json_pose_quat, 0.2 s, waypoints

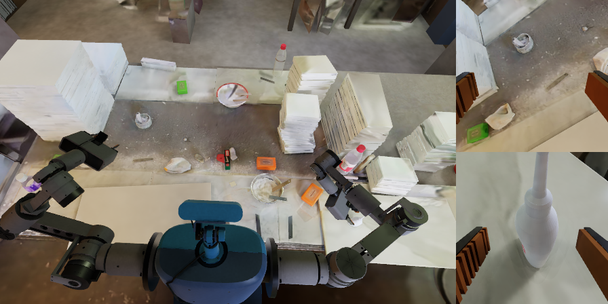R 234 -579 74, -42 -68 -60, -85 53 0, 56. L 370 403 371, 77 0 -64, -35 -84 -41, 68. Camera -103 -46 1084, 53 2 -85, 4 -100 1
{"right": {"position": [0.234, -0.579, 0.074], "rotation": [0.391, 0.435, -0.782, 0.216], "gripper": 0.056}, "left": {"position": [0.370, 0.403, 0.371], "rotation": [0.118, -0.870, 0.254, -0.406], "gripper": 0.068}}

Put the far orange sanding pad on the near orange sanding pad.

{"right": {"position": [0.239, -0.570, 0.081], "rotation": [0.389, 0.434, -0.783, 0.216]}}
